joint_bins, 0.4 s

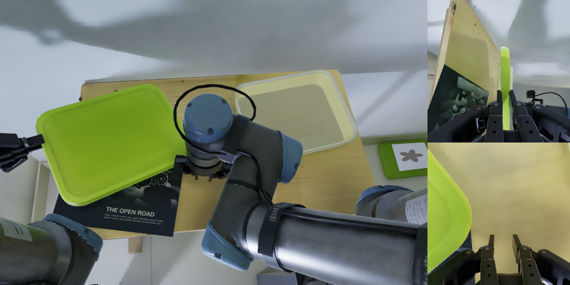R joints -28 -92 -135 -44 90 74, 298 -33 40, 0 -1 -100, -23 -97 1, 28. L joints -26 -96 -132 -109 42 72, 374 321 138, 39 -88 -26, 10 -24 97, 11. Camera 82 4 753, 39 -9 -92, -10 -99 5

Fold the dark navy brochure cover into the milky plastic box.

149 117 139 128 128 145 81 99 118 156 121 109 114 1
